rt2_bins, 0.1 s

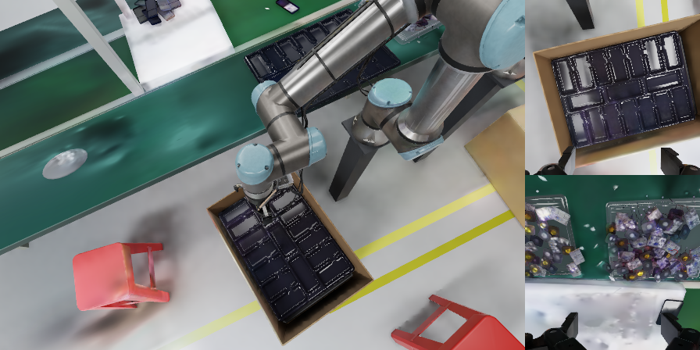R 372 -373 425, 48 -3 -88, 0 100 -3, 87. L -117 812 147, 3 6 -100, -99 14 -2, 88. Camera -348 822 918, 38 -6 -92, -42 -90 -11

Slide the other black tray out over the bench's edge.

0 128 128 128 128 128 128 2 158 132 124 131 128 116 0
